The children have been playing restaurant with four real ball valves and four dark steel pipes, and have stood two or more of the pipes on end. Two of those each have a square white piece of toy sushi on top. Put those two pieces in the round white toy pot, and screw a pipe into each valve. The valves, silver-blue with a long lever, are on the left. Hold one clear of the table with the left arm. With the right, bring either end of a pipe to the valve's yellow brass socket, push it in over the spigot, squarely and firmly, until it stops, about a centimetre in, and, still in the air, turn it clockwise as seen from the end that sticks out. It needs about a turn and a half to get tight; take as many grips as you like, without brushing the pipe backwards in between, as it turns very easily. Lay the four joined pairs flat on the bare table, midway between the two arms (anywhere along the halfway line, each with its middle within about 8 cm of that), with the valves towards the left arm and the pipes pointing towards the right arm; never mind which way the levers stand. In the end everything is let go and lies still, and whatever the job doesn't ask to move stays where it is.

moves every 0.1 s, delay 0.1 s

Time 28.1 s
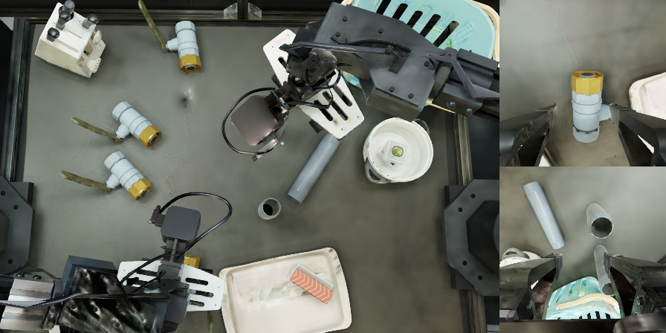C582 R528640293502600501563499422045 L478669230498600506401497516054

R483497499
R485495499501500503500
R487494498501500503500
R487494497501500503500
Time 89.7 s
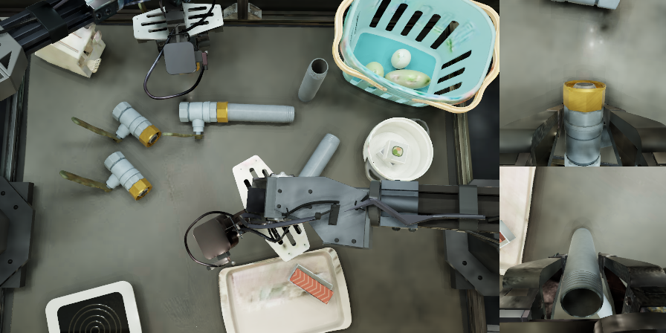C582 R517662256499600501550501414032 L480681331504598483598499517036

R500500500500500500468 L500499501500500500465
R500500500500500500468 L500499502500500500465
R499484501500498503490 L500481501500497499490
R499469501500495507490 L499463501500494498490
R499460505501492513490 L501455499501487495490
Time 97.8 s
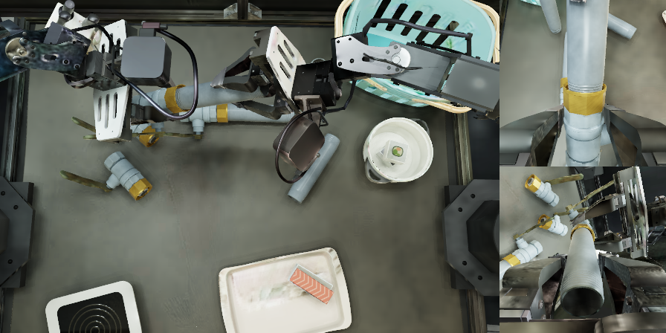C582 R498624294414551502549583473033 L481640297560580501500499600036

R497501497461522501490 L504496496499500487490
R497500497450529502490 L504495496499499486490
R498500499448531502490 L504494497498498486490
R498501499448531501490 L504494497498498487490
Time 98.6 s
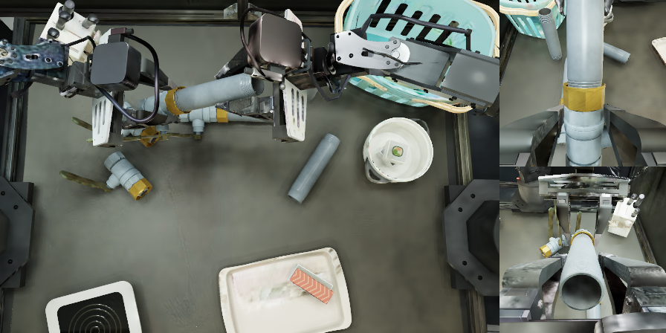C582 R496622293413549502496496400033 L483639296579561500501499600036

R501508498449530500490 L500495498498498495490
R501508495448530500490 L499497497
R501509493448529500490 L499498496
R501508492448529500490 L500499495
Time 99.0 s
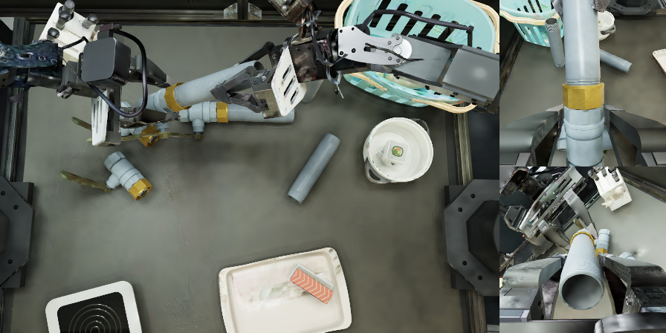C582 R497621296413549505464443426033 L483638297583556502498500600036

R501508491448528500490 L500499496
R500507490448528500490 L500499495
R499505489449528501490 L500500494
R499504488449528501490 L501500494
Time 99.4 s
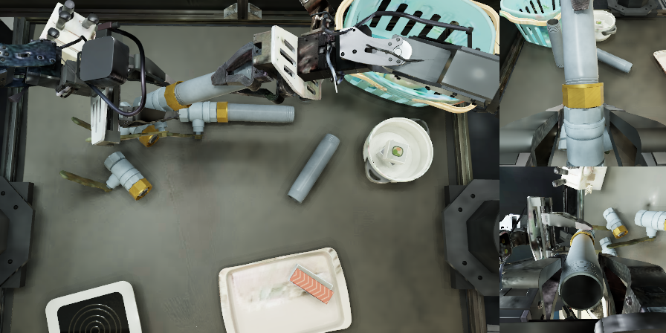C582 R497622297414551506450414507033 L482638297583556503497499600036

R498503488449528501490 L501500493
R499502489449528501490 L502500492499503499490
R500502490450529501490 L502500491498503499490
R501503493450529501490 L502499491498502499490
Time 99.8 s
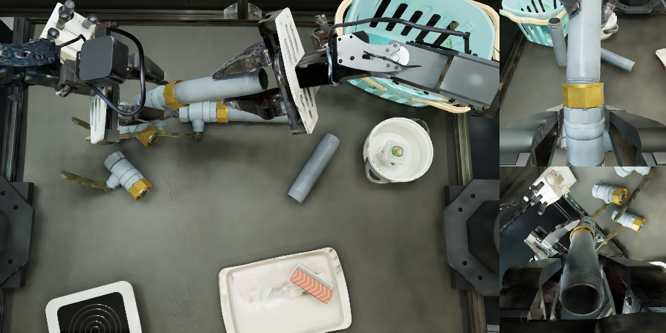C582 R497623296414551503469443577033 L482638298583556503497498600036

R502505494451529500490 L502499492498502499490
R503506496450529499490 L502500493
R503506495450529500490 L502500495
R503506497450529500490 L501499497
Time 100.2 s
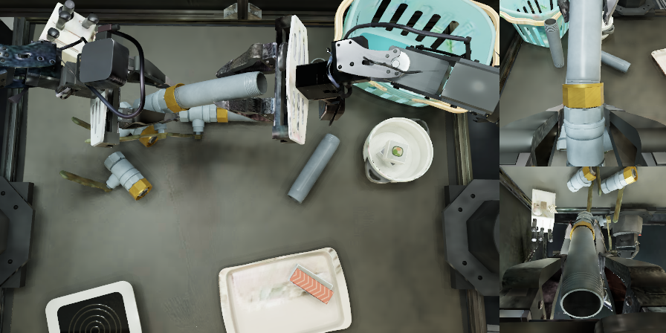C582 R497623295414551502506506600033 L483638296583556501498500600036

R503507497449529499490
R502506498449530499490
R502507497449529499490
R502506497469518499490 L499500502
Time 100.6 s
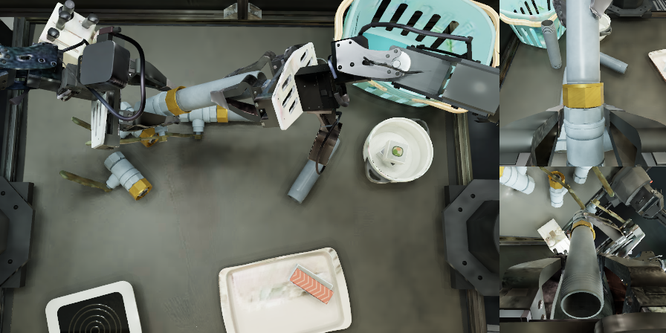C582 R498623294414551502540565565033 L483638295583555500499501600036

R501505497488506499490 L499500502
R501506497497501499490 L499500503
R501506497 L499500502
R501506496 L499500503
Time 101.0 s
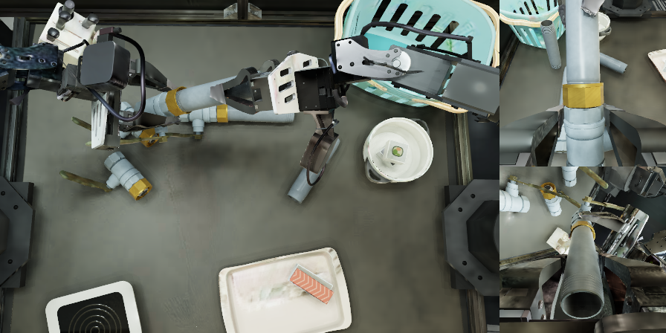C582 R498623294414551502546575548033 L483638295583555500499501600036

R501506497 L498500502
R501505496 L499500503
R501504497
R501504497
R501504497
R501503497
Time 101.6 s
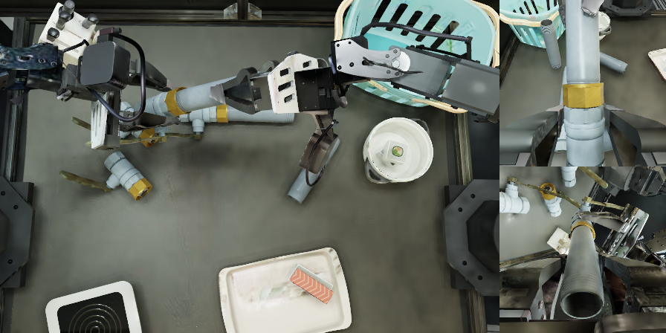C582 R498624294414551502546576546033 L483638295583556500500500600036

R501503498
R501503498
R501503498
R501503499
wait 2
R501501500500499500527
R500501498500499500527
R500501501500500500522
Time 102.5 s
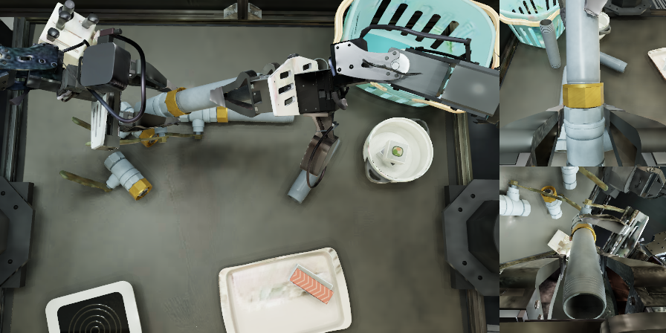C582 R498625293415552501546575547045 L483638295583556500500500600036

R499496505
R500495507
R500496506
R500496506
R500496506520489501500
R500496505539477500500
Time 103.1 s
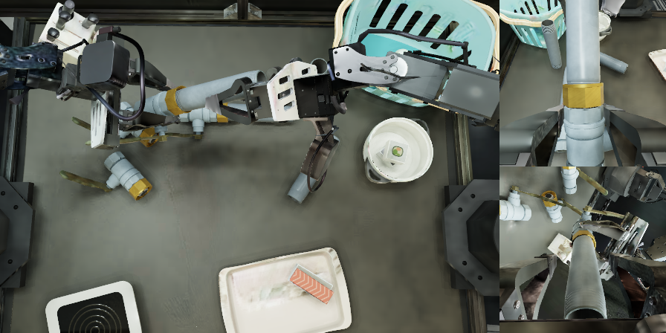C582 R498625292415552500545573551058 L483638295583556500499501600036

R500497503548471500500
R500498502550469500500
R501499501550469500500
R501501502550469499500
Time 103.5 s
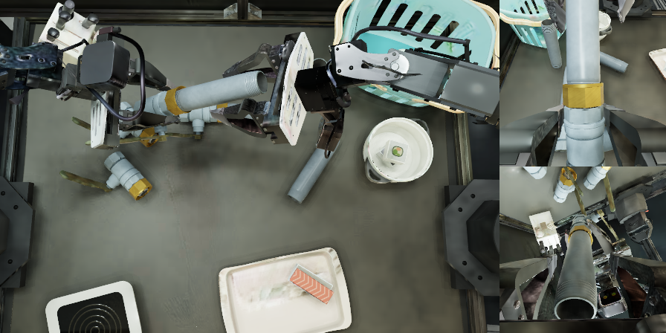C582 R497624293414552500517527595058 L483638295583556500499500600036

R501502501550469499500
R501502500550468499500
R501502501550468499500
R501500502551468500500
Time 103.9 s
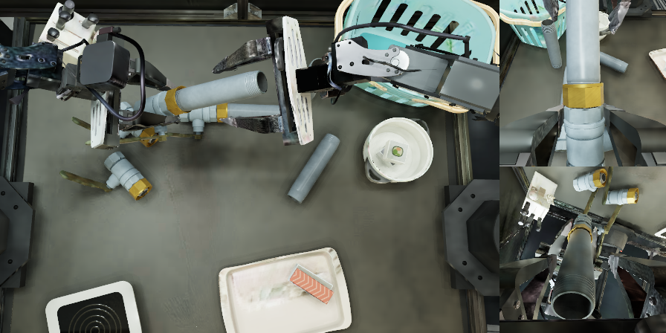C582 R497624294415552500477463590058 L483638295583556500499500600036

R501499502551468500500
R500498502551469500500
R499498501552468500500
R499498502552468501500
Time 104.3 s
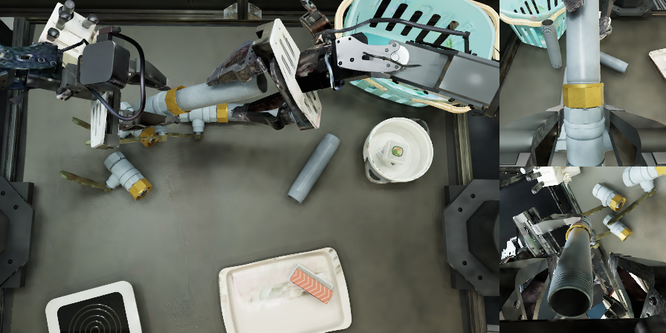C582 R497624293415553499452423543058 L483638295583556501499500600036

R499497502552468501500
R500497503552468500500
R500496502552468500500
R500497502552468500500
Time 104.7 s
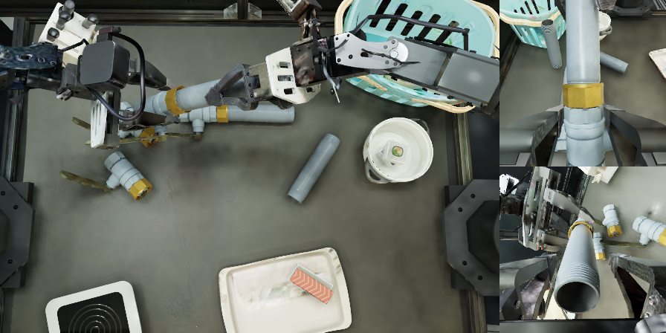C582 R497623292415553499453423457058 L483638295583556501499500600036

R499498501552467501500
R499497501552467501500
R499496501551468501500
R499496502551468501500
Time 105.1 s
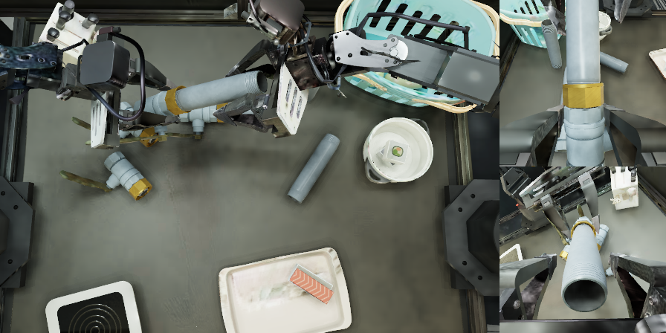C582 R498624292415553499483472406058 L483638295583556501499500600036

R499496500551468501500
R499496499551468501500
R498495498532480501500
R498495497513491501500
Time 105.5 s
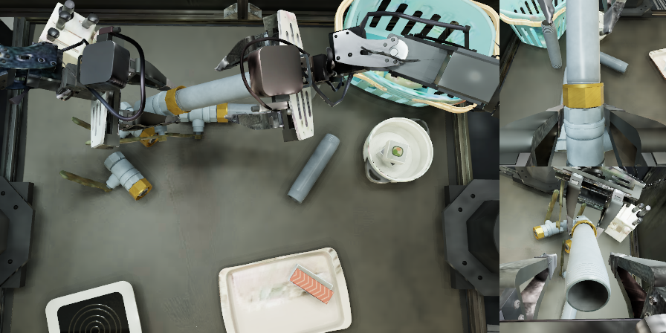C582 R498625293415553500521533408058 L483638295583556501499500600036

R498495496503497501500
R498494496
R498494497
R498494497
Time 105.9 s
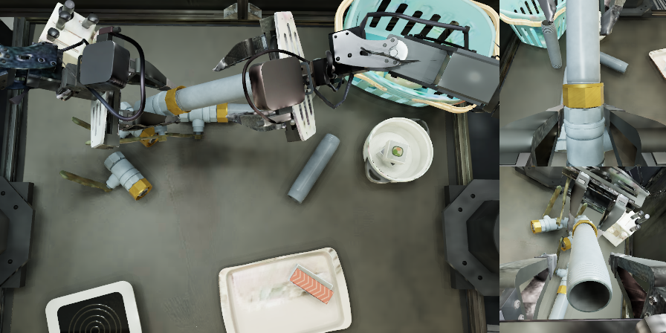C582 R498625293415553499525539411058 L483638295583556501499500600036

R498495497
R499496498
R499496498
R500498499
hold
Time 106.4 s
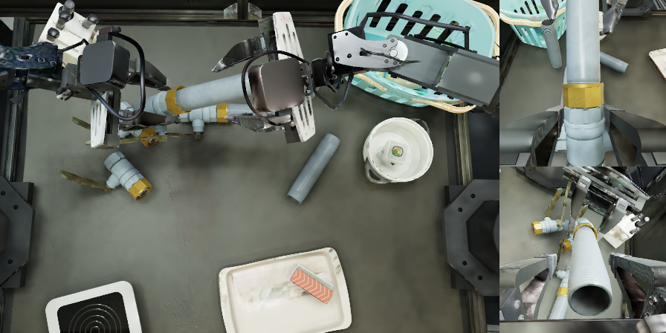C582 R498624292415553499525539412058 L483638295583556501499500600036

hold
hold
hold
hold
R500499501500500499460
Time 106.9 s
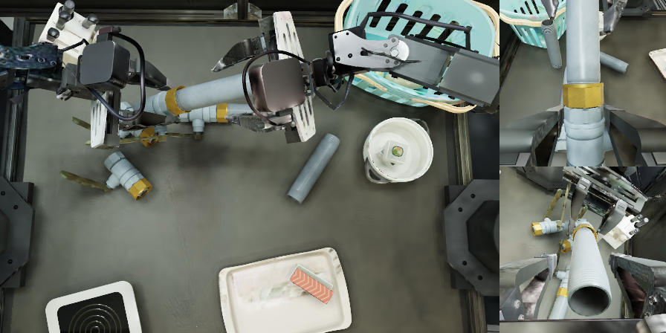C582 R498624292415552499525540412058 L483638295583556501499500600036

R499498504501501498460
R499498503500501498460
R499500501500500499468
R500500502500500500468
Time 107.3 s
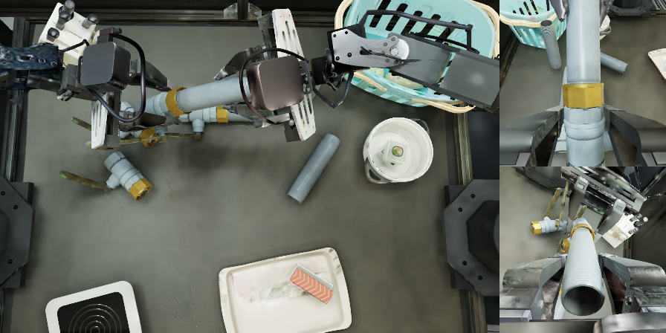C582 R498623293416554500526540412032 L483638295583556500500500600036

R500500502500500500468
R499500502480513500490
R499500502460526500490
R499500502450532500490
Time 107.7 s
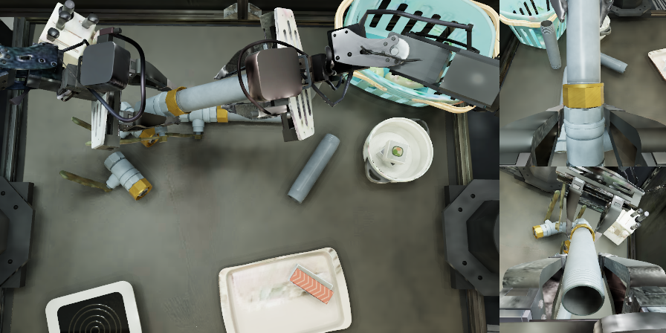C582 R498623293416554500521533408032 L483638295583556500500500600036

R499501503448533500490
R499502503448534499490
R499503503448534499490
R499503503448533499490
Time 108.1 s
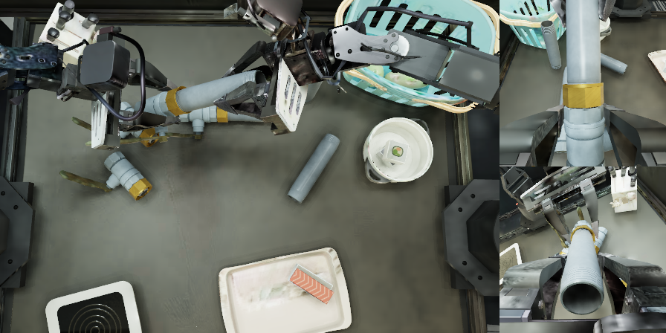C582 R497622293416554499475459412032 L483638295583555500499501600036

R499503502448533500490
R499502502448534500490
R500503501448534499490
R500503500448533499490 L500501498
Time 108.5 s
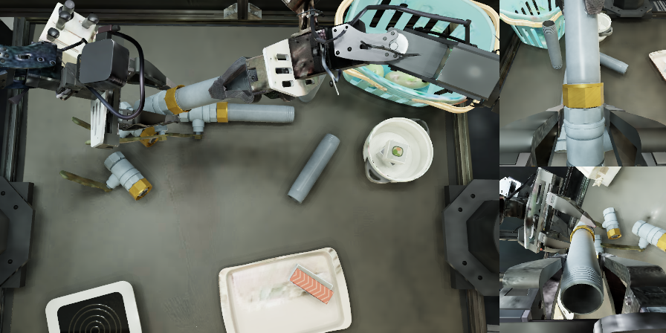C582 R496622294416554499450421465032 L483638296583555501499501600036

R500503500448533500490
R500503500448533500490
R500503500448534500490 L501501498
R501503501449534499490
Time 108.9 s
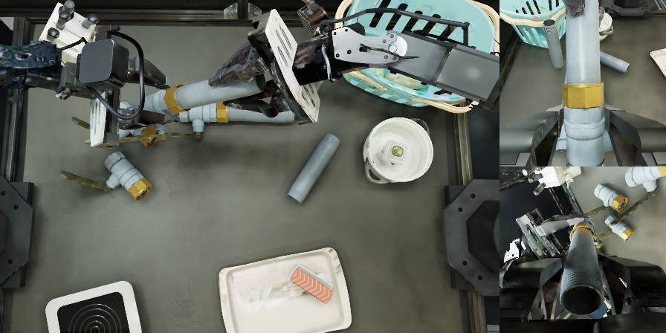C582 R496622295415553498454429553032 L483638296583556501499500600036

R501503501449533499490 L501500498
R502503501450533499490 L501500497
R502505500449533499490 L501501497
R502505500449533498490 L501500498
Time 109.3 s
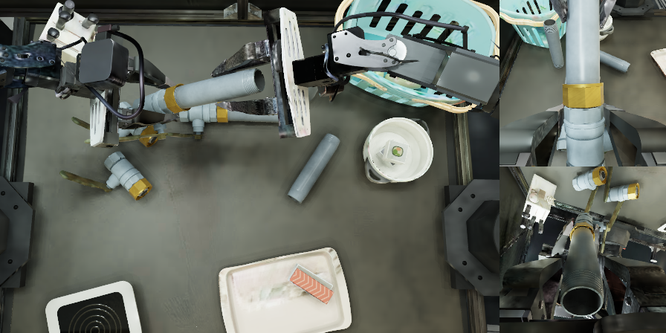C582 R496622295415553499484476596032 L482638296583556501499499600036

R502505499448533498490 L501501498
R502506499467521499490
R501506500486509499490
R501507501495504499490
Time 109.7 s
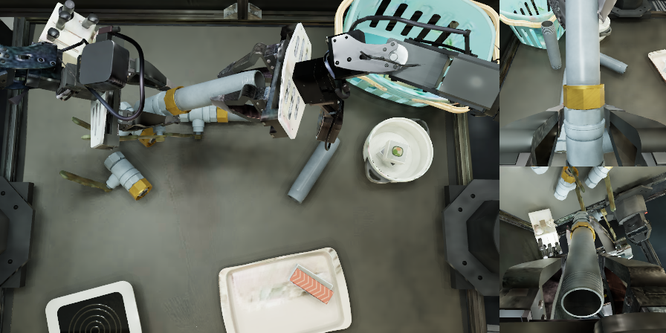C582 R497622295415553499519533592033 L483638295583555500499501600036

R501507501496502499490
R502507500497502498490
R502506500497502499490
R502507501
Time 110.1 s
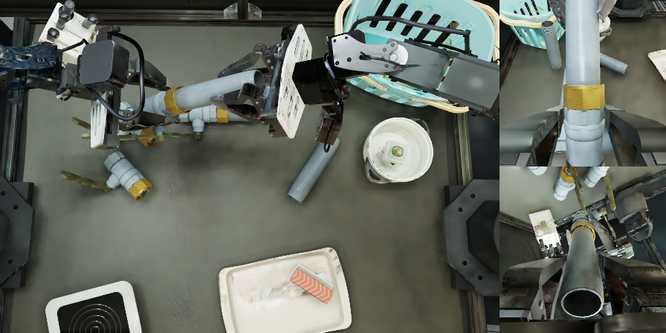C582 R497622295415552499521535592033 L483638295583555500499500600036

R502507500
R501505501
R501506501
R502505501
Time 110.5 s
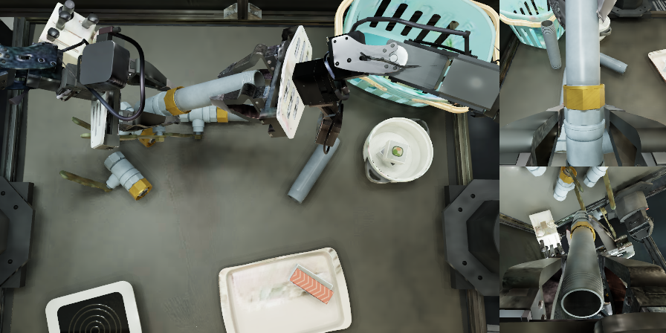C582 R497623295415552499522536591033 L483638295583556500499501600036

R501505501
R501504500
R500503501
R500502501
R500502501
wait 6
R500501501500500500527
R501500501500500500527
R500499500501499500522
R499492499502499501505
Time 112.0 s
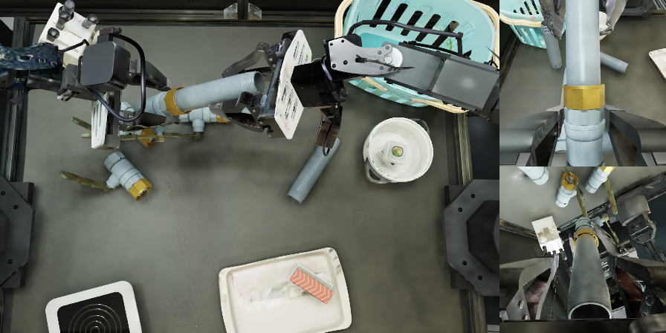C582 R497626295416554499523538590054 L483638295583556500500500600036

R499492499
R499492499
R499492500
R511483500 L502500494500500505490
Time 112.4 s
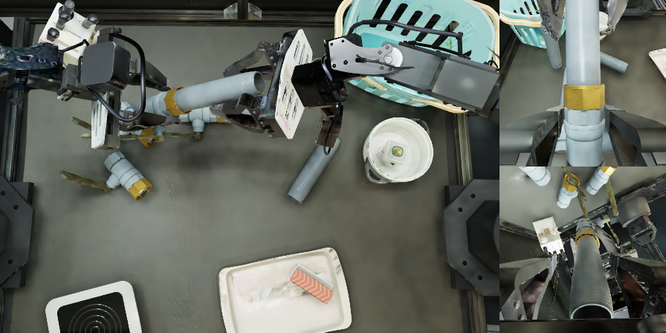C582 R497626295416555499523537590058 L483638295583556500500500600036

R524477500 L503501487500500510490
R531476501 L506498482502502512490
R535481501 L510502474504503512490
R535483499 L512508468504503512490
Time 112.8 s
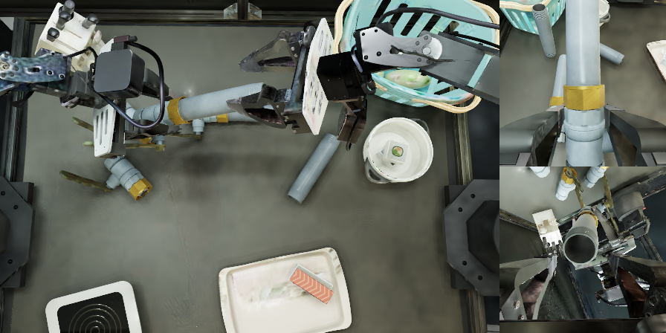C582 R504617295415553499522536591058 L483640291576565499498503600036

R534484499 L513511467505503511490
R522493500512492499500 L514513467505503510490
R511501500524484499500 L514517469505502510490
R503507499530481498500 L514520470504502509490
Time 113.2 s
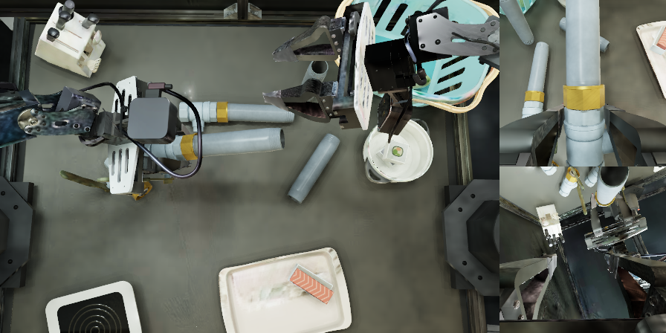C582 R514611295415552500516526595058 L487644278565576499499502600036

R501507499531480498500 L514522470504503509490
R501506500532479499500 L515523471504503509490
R501506500532479499500 L515523471504503508490
R501506500532479499500 L515523472505503508490
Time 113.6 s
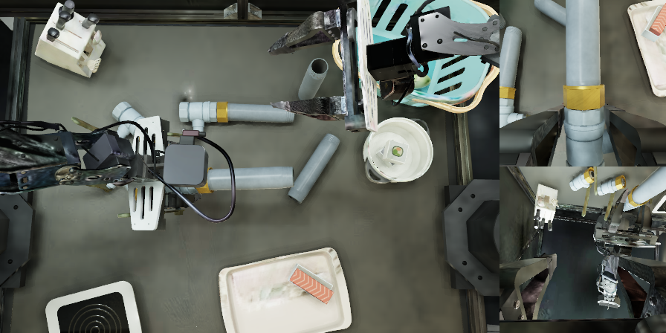C582 R514610295415553499493490599058 L490651268556583499499502600036

R501508501532480499500 L515525472504503508490
R500507501531480499500 L514526472504503508490
R500507501519488499500 L512529474504503510490
R501508502507495498500 L511531477504504510490
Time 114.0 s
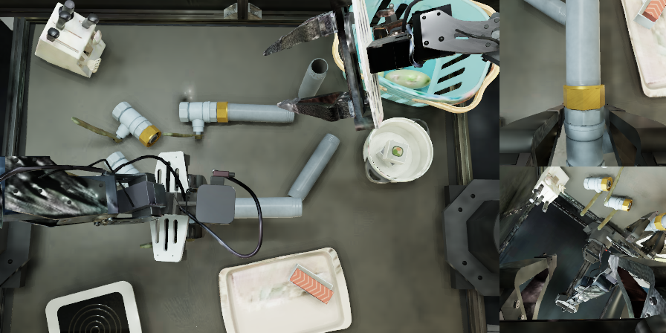C582 R514609294415552499468448579058 L493661257545589500499501600036

R500508502 L510530481503503510490
R500508501 L509521487503503506490
R500507502 L506518493503503503490
R500506502 L505517498503502501490
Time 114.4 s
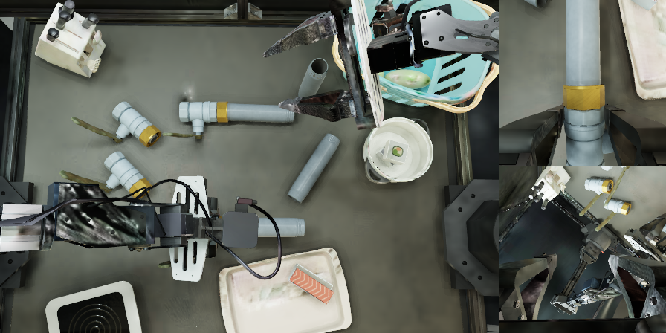C582 R514610294415553499465446576058 L495670250534594500501500600036

R500505502 L505517500502502501490
R500504501 L505515500
R500502500 L505512500
L505510499502503499490
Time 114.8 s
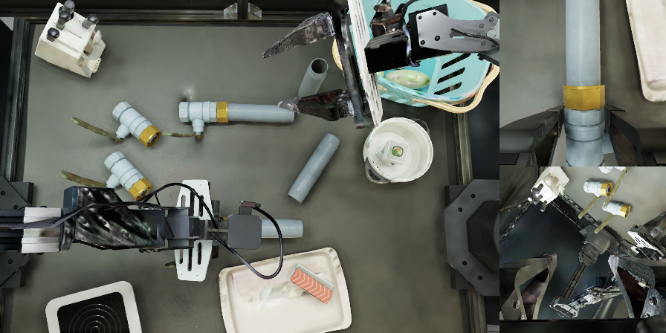C582 R514611295416554499465446576058 L495676250532595500500500600036

L504509500502502500490
L503509500502503500490
L504506499502503499490
L504507500502502499490
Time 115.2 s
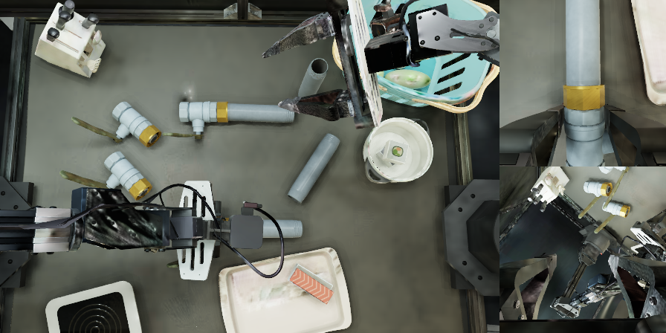C582 R514611295416554499465446576058 L495679250530595500500500600036

L504506500502502499490
L503505500502503499490
L502504500503503500490
L501503500502502500490
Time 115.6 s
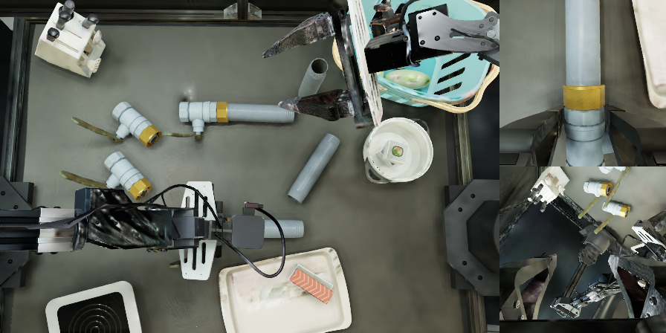C582 R514611295416554499464446576058 L496680250531595500500500600036

L501503500502502500490
L500504499502502500490
L501503500
hold
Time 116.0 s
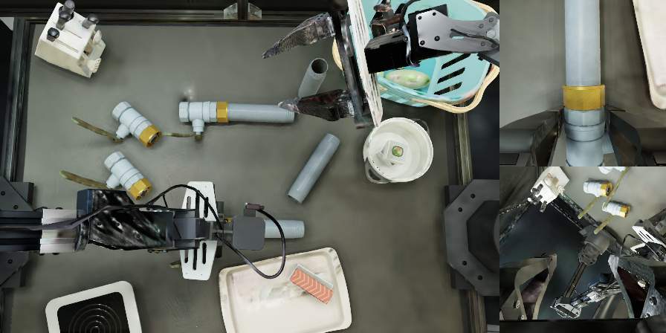C582 R514611295416554499464446576058 L496680250531595501502498600036

hold
hold
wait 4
L500500500500500500518
L499500500500500500518
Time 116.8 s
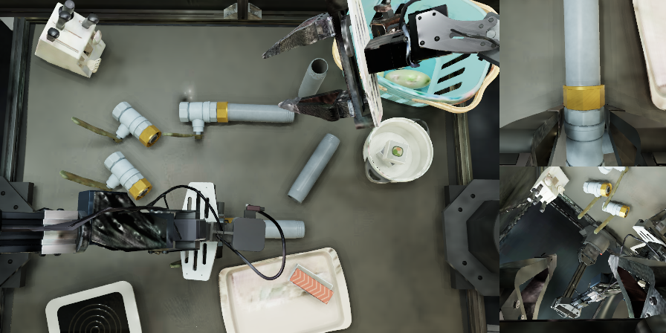C582 R514611295416554499464446576058 L497680250531595501502498600036

L499500500500500500514
L498501500
L498501500
L498501500
